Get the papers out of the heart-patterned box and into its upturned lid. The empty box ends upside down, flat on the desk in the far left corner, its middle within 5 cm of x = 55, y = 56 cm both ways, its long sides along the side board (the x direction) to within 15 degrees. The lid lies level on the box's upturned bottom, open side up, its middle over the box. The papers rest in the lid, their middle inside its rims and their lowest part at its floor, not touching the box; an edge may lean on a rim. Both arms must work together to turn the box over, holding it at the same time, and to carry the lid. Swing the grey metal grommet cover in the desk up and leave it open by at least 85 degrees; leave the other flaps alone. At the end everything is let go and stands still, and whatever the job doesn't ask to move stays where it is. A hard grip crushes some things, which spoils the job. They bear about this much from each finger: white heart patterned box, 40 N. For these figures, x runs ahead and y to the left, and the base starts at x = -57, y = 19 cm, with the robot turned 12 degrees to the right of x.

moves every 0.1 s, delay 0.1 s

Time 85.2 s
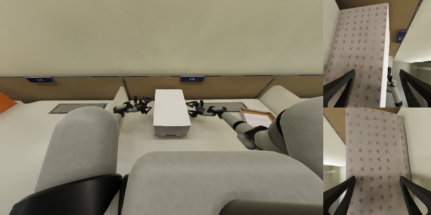C546 R552632384420523555524597496085e593574287 L480616382578523558524403506084e441586276

R507490494508488491500 L500469489508513509500
R507492495505491493500 L500476491506510507500
R507490498506491493500 L499471494508510507500
R505492495508488491500 L501470488509513509500
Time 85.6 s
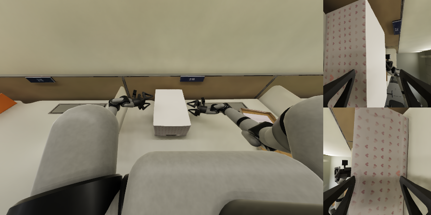C546 R554630382415526546533594509085e595569289 L481607379583526550533406495084e436581277

R506493495510485489500 L499470483510515511500
R509492498510486488500 L499470482511515511500
R507491500510486489500 L498481478511516511500
R506494500510486489500 L497487475510516512500
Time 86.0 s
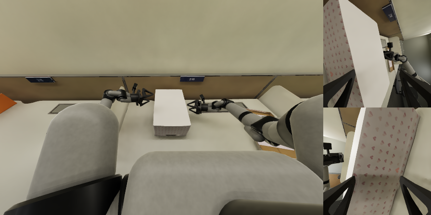C546 R554628380411534531543585530085e595564292 L481597373587533537544414473084e429575276

R506496500510487489500 L496490473509515512500
R504496500510486489500e501490504 L499490472510516512500
R503496499511486489500 L498493472509516512500
R501495500511486490500 L497493472509516511500
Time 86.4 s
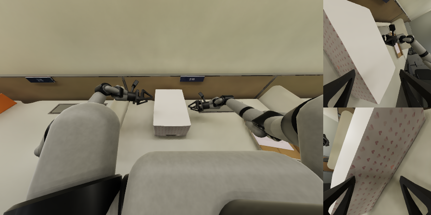C546 R557629379413545520549572549085e595561294 L480594363587544524550428452084e422568273

R499493501511485490500 L497493473509515511500
R502495502510485489500 L497493472509515512500
R501496501510486489500 L498495471509516512500
R500497501510486489500 L497495471509516511500
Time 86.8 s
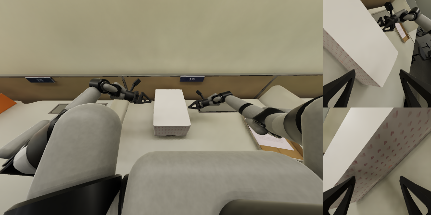C546 R557628380417555510546556569085e594558295 L479591354582555514549444433084e415558268

R500499499510486489500 L496494471508515511500
R500497501510486489500 L496494472508515512500
R499496501510485489500 L496495471509516512500
R500497501510485489500 L497495471508516512500
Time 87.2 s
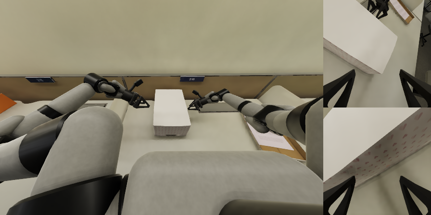C546 R556629379425567502537539584085e594556296 L478587344575565507541462417084e410547262

R497498501510485489500 L496498469507516513500
R497499500510485489500 L497498469507516513500
R497500501510486489500 L498500467506516512500
R495499502511486489500 L501506463504516511500
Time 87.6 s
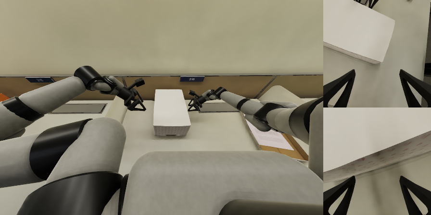C546 R554630379436577497522523595085e594554297 L476582336562578505527484405084e407539256

R498498503507492493500 L501509474500509505500
R497498502506493494500 L501504480501508505500
R499500502506492493500 L499500481503509507500
R496500501507491493500 L502502477502510507500
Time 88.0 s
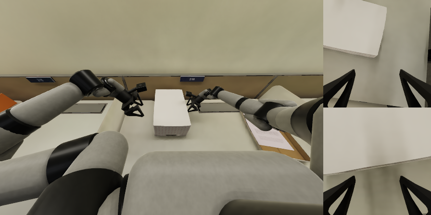C546 R552631379444583496511512599085e593553297 L475581330554584505517496402084e407545251

R500497503505495496500 L502509481497506503500
R498497502504496496500 L502506485498505502500
R501498502504496495500 L501501487500506504500
R499498502504496496500 L501501487501506504500
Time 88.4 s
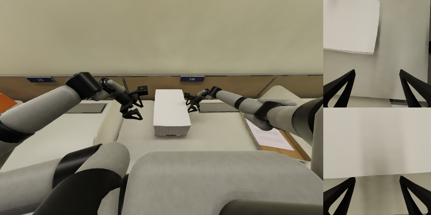C546 R550632379449586497505506600085e593552297 L475581325550586503510497401084e408546247

R500498503504496497500 L501503487500506504500
R500498502504496496500 L501502487500506504500
R500499501503496496500 L501501488501506504500
R500497502503497497500 L501502490500505503500
